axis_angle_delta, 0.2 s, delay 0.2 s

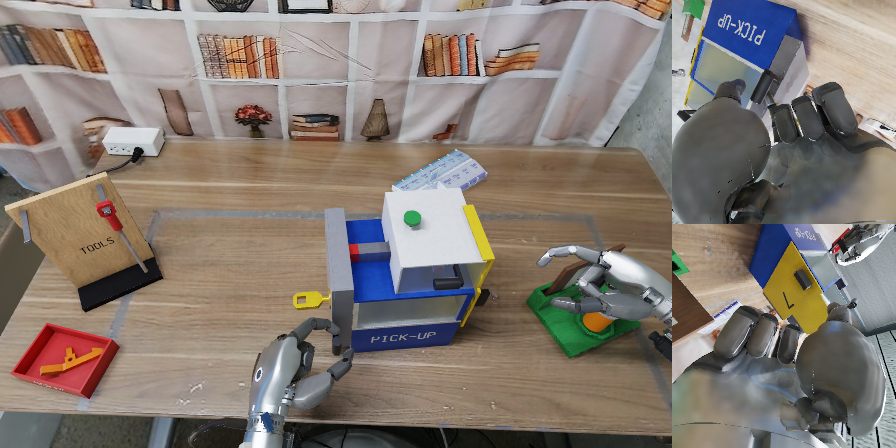R 448 -266 216, -1 93 -37, -100 -1 1, 58, tips -64 -122 239, -60 -192 240, -21 -135 138, -1 -137 134, 13 -143 127. L 389 58 133, 48 -78 -39, 85 53 0, 31, tips -65 145 218, -64 186 218, -33 154 123, -15 157 118, 1 164 112. Camera 107 65 789, 63 0 -78, 0 -100 0

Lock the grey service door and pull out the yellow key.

right position: 0.0 0.0 0.0; gripper: 6.0; thumb: 0.0 0.0 0.0; index: 0.0 0.1 0.0
left position: -1.6 3.4 1.1; rotation: -0.87 0.48 -0.05 3.4; gripper: 3.3; thumb: 0.0 0.0 0.0
